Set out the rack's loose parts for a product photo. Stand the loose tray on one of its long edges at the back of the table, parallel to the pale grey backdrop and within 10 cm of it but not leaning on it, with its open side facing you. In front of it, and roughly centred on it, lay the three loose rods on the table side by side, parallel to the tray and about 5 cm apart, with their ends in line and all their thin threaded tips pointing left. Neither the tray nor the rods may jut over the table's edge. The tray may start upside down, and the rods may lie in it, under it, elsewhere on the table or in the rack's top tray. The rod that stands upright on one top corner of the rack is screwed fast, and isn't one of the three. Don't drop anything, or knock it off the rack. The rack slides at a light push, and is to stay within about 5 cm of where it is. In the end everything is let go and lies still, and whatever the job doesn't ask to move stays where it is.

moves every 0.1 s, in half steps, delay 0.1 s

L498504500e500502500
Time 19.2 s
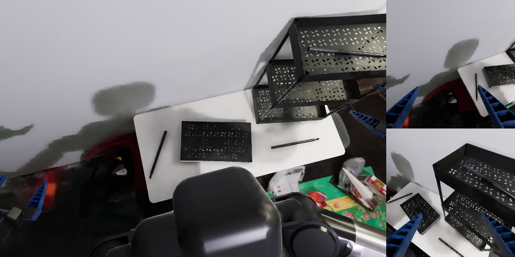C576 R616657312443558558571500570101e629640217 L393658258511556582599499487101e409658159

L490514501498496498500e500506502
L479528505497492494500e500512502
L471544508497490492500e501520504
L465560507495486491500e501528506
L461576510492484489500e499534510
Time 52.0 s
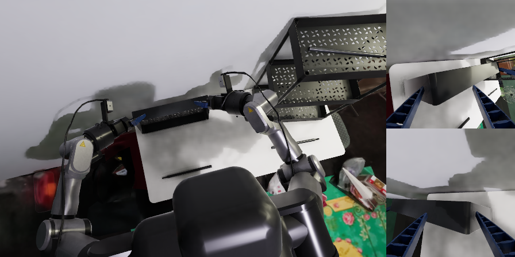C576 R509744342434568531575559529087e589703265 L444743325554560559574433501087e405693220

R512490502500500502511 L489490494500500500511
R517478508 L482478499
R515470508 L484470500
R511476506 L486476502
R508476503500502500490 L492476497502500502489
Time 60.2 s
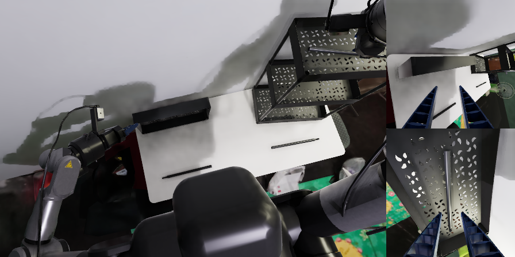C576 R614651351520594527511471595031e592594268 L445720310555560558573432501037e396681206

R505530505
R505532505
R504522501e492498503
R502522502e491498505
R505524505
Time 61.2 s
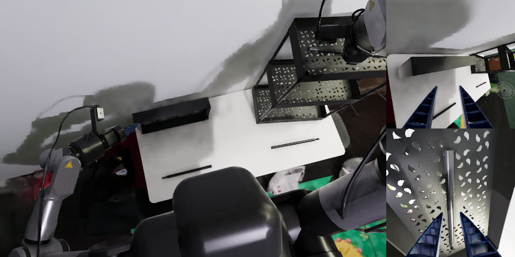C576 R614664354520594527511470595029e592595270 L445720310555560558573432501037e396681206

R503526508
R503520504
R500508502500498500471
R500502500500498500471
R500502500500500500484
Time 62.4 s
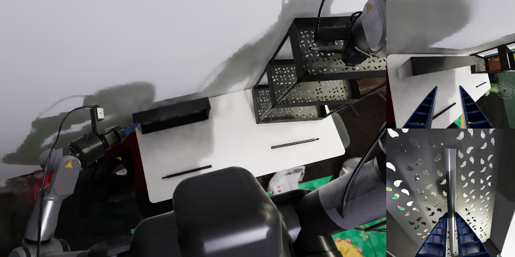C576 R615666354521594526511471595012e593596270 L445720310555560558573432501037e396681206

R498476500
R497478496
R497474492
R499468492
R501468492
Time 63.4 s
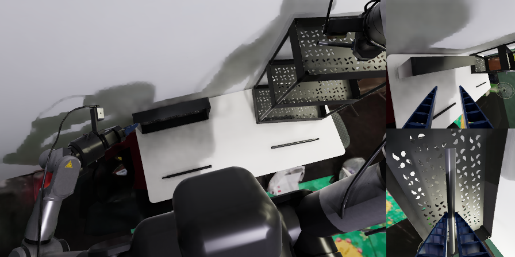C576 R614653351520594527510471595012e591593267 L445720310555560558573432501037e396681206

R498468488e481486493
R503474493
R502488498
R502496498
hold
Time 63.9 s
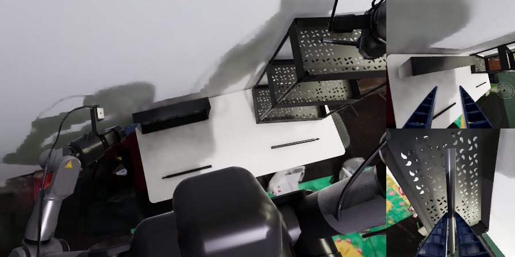C576 R614648349520594527510471595012e589591266 L445720310555560558573432501037e396681206

hold
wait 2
R500498500500498500490e500500500
R496496499500492500490e503498493
R492496497502486502490e510496484
R487496496505478503490e518494473
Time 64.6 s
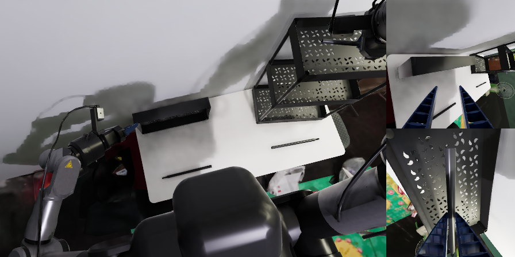C576 R613648348519594528507470595012e590591264 L445720310555560558573432501037e396681206

R483494492507470503490e525496464
R475494492509462505490e528496457
R466494491509456505490e534500453
R458496490511452504490e537504450
R446496492515446504490e541510448
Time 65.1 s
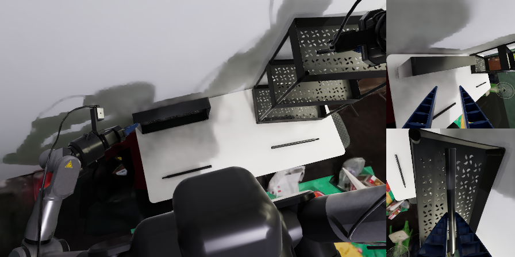C576 R607647346506593537477465591012e596590255 L445720310555560558573432501037e396681206

R433496487519440505490e545514445
R419496486523436503490e547522447
R407496483525434502490e547528451
R394492481529430502490e547534459
R383490475530428500490e545538463
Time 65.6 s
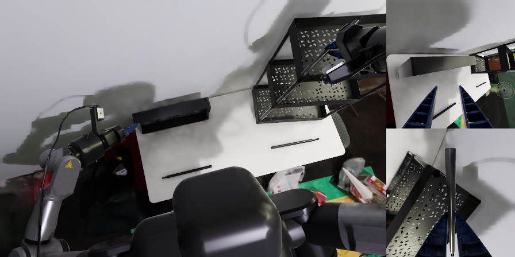C576 R588646343480584550433451556012e607595242 L445720310555560558573432501037e396681206

R374486468534428499490e544542471
R369482461538428498490e543546476
R367480451540430496490e538546484
R366478443542432496490e535544491
R371476436544434496490e530542498
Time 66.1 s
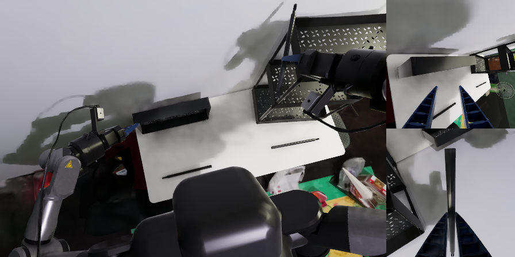C576 R557643333450569552416447488012e617605236 L445720310555560558573432501037e396681206

R380478429542438496490e525540502
R390478425540442496490e521536507
R402482425538448495490e518530510
R417486429536456495490e514526510
R432488437532462497490e511522508
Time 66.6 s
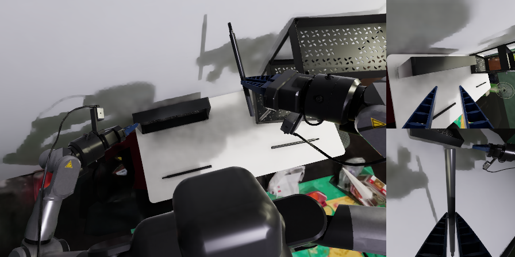C576 R529639316428555542434466432012e623614237 L445720310555560558573432501037e396681206

R448490447526470498490e507518509
R462494459518478497490e505512507
R476496475512486498490e503506506
R490498489504494499490e500502502
R497498496
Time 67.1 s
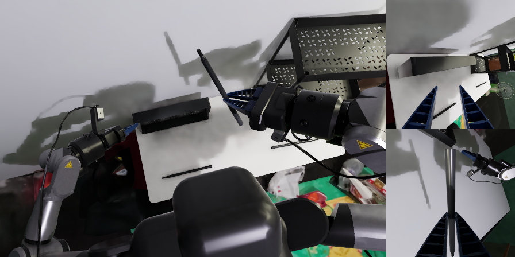C576 R519637306421550536449481416012e625617239 L445720310555560558573432501037e396681206

R498500500
hold
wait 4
R500502502e500500502
R499514508500498498490e500502512
R498530516499496494490e498504531
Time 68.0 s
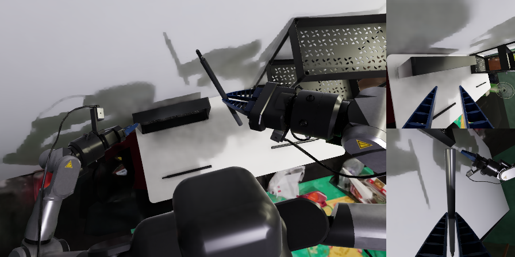C576 R519638306421550535450481415012e624617240 L445720310555560558573432501037e396681206

R496546527497494490490e497506547
R495564533494492487490e493510564
R493584537493488483490e489518576
R492602540493486479490e484526585
R490618540491486477490e479534592
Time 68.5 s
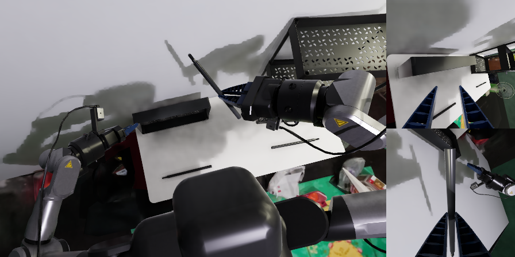C576 R518653314425560529454485412012e623621254 L445720310555560558573432501037e396681206

R485632537491484477490e471544593
R482650531492482475490e466556596
R483668521490482473490e459570593
R481680507490480471490e450580588
R479688493490478471490e443590579
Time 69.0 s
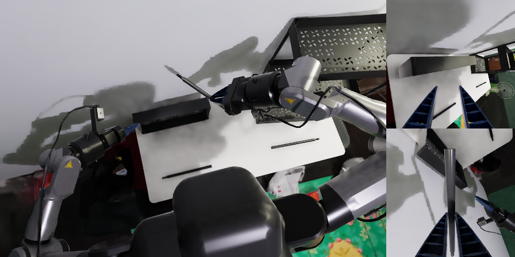C576 R515689323438577515465490407012e614634277 L445720310555560558573432501037e396681206

R474692477492474471490e435598570
R474692461494474471490e429602557
R472688446494472471490e427606543
R472678433494472473490e423606529
R471664423496470474490e423604515
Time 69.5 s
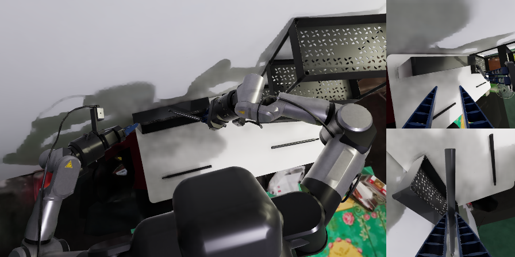C576 R508736317459591501484494401012e598659292 L445720310555560558573432501037e396681206

R469650416499470478490e426598503
R467632412501470482490e428592490
R469614414502472484490e431582484
R467594416502474486490e434572479
R469578424504476489490e442562476
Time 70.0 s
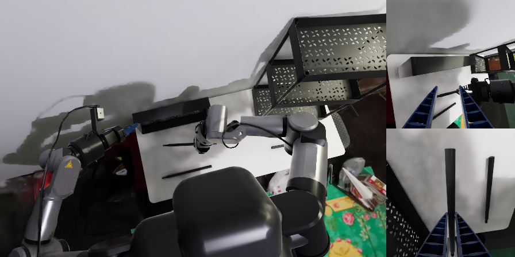C576 R500770298476597495509497400012e580681292 L445720310555560558573432501037e396681206

R470562434505480491490e450550475
R478546445503484493490e460538478
R482530458501488496490e471528482
R492518475502492498490e484516488
R498508488e493506495
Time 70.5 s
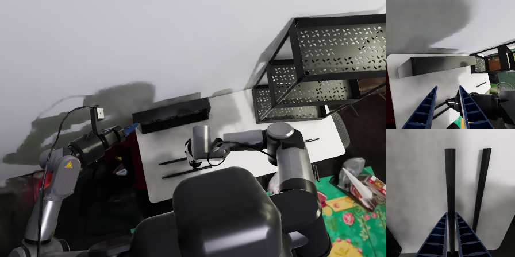C576 R494782285482598496523500403012e569692287 L445720310555560558573432501037e396681206

R501504496
hold
hold
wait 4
R502512498
R502524498
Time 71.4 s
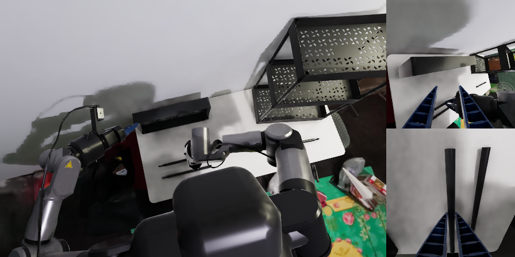C576 R494783285483598496524501403012e569693286 L445720310555560558573432501037e396681206

R501530496
R501530496
R501520496
R502520498
R500522500
